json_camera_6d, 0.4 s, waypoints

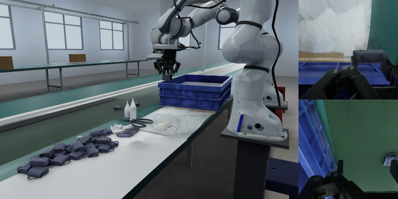R 116 -201 1703, 23 89 40, -79 -7 61, 71. L 104 -126 1271, -9 100 2, -90 -9 42, 40. Camera 335, 0 -98 -22
{"right": {"position": [0.116, -0.201, 1.703], "rotation": [-0.565, 0.456, -0.687, -0.792, -0.066, 0.607], "gripper": 0.071}, "left": {"position": [0.104, -0.126, 1.271], "rotation": [-0.417, -0.017, -0.909, -0.904, -0.093, 0.416], "gripper": 0.040}}

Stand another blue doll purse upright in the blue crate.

{"right": {"position": [0.099, -0.145, 1.839], "rotation": [-0.539, 0.694, -0.478, -0.754, -0.143, 0.641], "gripper": 0.070}, "left": {"position": [0.197, -0.154, 1.342], "rotation": [-0.433, -0.012, -0.901, -0.897, -0.092, 0.432], "gripper": 0.000}}
